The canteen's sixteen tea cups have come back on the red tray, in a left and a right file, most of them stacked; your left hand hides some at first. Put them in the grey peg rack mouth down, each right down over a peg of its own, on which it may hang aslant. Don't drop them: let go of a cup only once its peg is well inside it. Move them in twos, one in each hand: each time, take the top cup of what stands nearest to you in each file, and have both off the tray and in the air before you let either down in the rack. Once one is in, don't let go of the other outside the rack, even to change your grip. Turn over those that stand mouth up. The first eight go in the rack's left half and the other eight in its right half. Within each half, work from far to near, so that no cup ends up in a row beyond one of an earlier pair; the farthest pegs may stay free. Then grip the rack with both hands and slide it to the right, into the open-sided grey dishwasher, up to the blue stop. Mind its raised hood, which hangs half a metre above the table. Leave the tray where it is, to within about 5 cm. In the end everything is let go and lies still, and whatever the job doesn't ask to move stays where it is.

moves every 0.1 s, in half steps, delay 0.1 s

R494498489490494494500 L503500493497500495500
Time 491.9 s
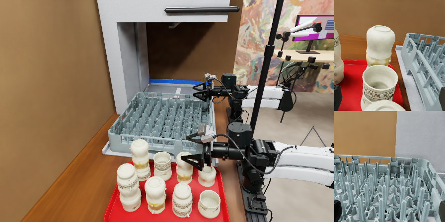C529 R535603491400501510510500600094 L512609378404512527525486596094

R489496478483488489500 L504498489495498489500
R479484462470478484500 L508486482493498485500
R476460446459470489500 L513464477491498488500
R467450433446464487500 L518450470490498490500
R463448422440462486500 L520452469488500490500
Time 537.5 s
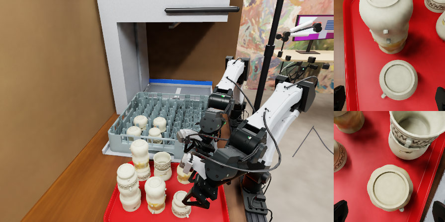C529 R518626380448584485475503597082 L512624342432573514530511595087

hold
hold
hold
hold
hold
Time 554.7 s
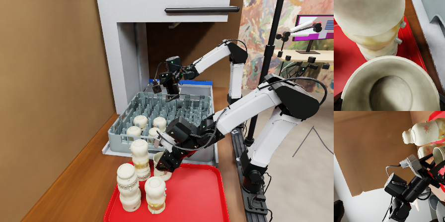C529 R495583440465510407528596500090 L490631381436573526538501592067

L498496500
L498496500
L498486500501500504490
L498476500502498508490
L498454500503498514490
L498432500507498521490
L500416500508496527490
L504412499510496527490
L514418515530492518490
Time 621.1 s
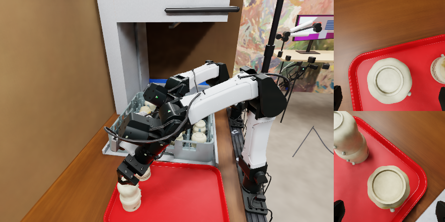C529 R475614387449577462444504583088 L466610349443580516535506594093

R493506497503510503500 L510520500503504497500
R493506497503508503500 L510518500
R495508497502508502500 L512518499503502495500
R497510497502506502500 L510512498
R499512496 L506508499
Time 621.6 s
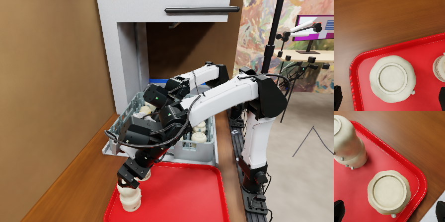C529 R474613387447577464447503584088 L466611349443580517536505593093

R501510496 L506508499
R502506498 L504506499
L504504499
hold
hold
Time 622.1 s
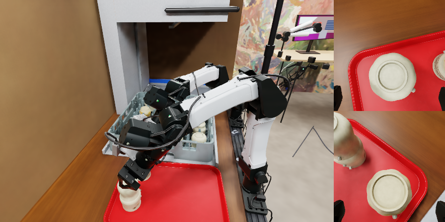C529 R474615387447577465447502585088 L467612349444581518536505593093

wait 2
R497512497 L496512501500502498500
R493526495 L492524502501502496500
R488552490 L485548505500502492500
R486580491505500495500 L477564509500504490500
R490592494507500492500 L476560511500504492500
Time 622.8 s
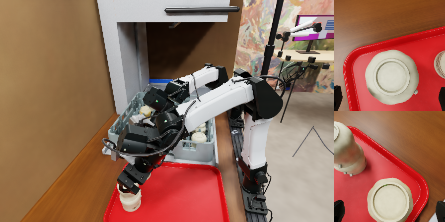C529 R472617384444575464447502585088 L466619349448583519537502593093

R491584496507500492500 L478554513499504494500
R494556499503500495500 L482530512
R496536501 L485518514
R498522502 L488508513
R501520506 L490504512
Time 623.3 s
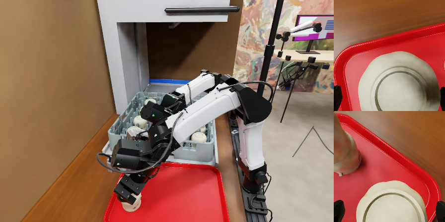C529 R470627383445576465448502585088 L464627349451585520537500593093

R503522505503500495500 L492502512
R503522505 L492500512
R503522505 L494502511
R503520505 L492500512
R503516505 L496502509
R503514505 L497500503
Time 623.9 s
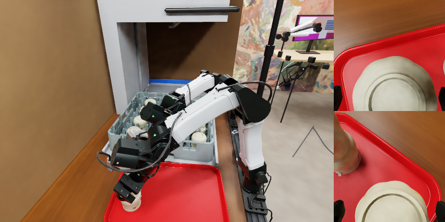C529 R470628383446576465448502585088 L463627351451585520539500592093

R503512505
R501508504
hold
hold
hold
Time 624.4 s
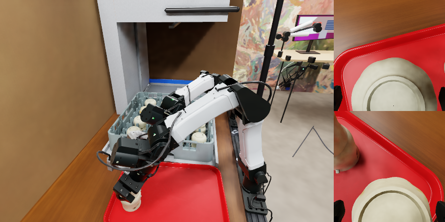C529 R470630383447578466448502585088 L463628351451585519539501592093

R500494500
R500494500
R500494500
R500494500
R498494500
R500496500
R500496500
R500496500500500500460 L500500500502500498460
R500496500500500500460 L500500500502500498460
R500494500500500500460 L498498500500500500460
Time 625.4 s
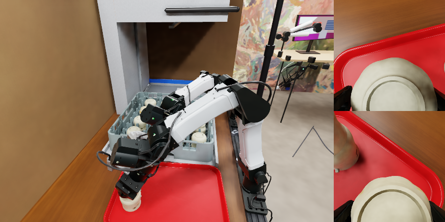C529 R470630383447578466448501585065 L463628351451585519539501592067

R500494498500500500460 L498498498500500500460
R498494498500500500460 L500498498500500500460
R498494498498500502460 L498498498500500500460
R495494497
R495496497
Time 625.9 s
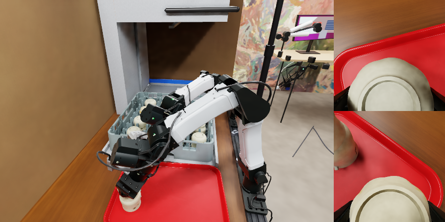C529 R471630383447578466448501585065 L463628351451585519539501592067

R498488498 L498486498500500502490
R498476498497500503490 L500476498499498506490
R498454498495500507490 L498454498498498511490
R498432498492498510490 L498432498499496516490
R498404498489498515490 L500404498499494523490
